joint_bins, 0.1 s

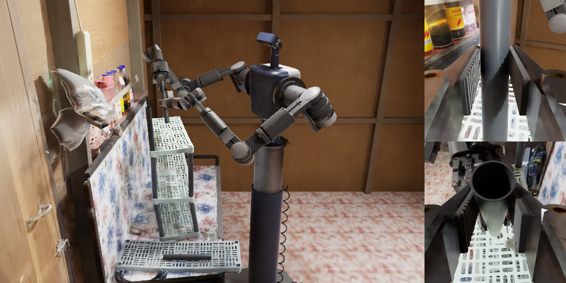R joints -28 60 84 -84 97 107 -32, 533 -204 696, 12 86 -49, 98 -18 -8, 23. L joints -142 -95 140 -88 -74 48 28, 531 -175 630, 5 -98 -19, -100 -4 -1, 23. Camera 943 1676 1097, -32 -88 -34, -94 34 0

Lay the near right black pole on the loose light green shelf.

128 129 128 128 128 127 129 0 128 128 128 128 128 128 128 0
